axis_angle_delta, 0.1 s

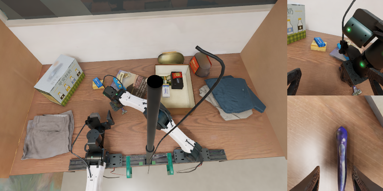R 355 175 23, 25 16 -96, 52 -86 -1, 43. L 239 250 173, 99 1 -16, 4 -98 19, 94. Camera -104 18 1007, 47 -2 -88, -6 -100 -2

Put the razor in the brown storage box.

right position: -0.1 -0.5 -0.6; rotation: -0.57 0.82 -0.07 1.6; gripper: 3.6
